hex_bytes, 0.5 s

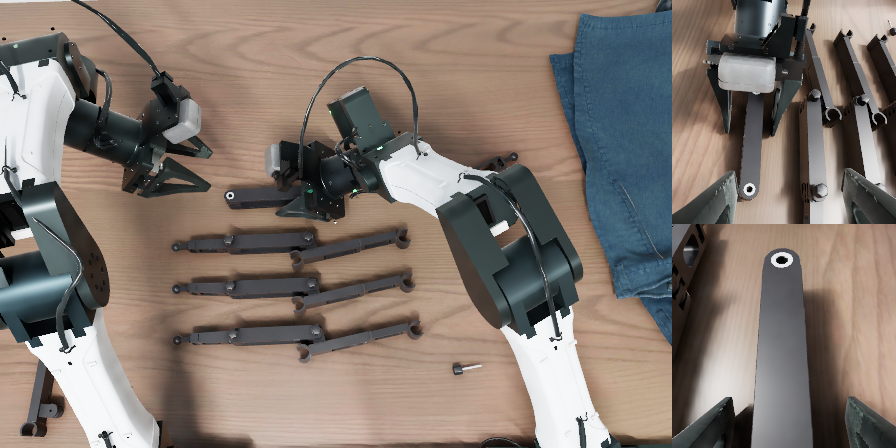R -98 893 366, -81 58 -5, -5 2 100, 52. L -189 753 347, 78 62 -8, 7 -23 -97, 52. Camera 907, -2 94 34, 100 2 0

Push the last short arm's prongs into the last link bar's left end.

9FE8466517A584B7866CD8008008008008008006C7
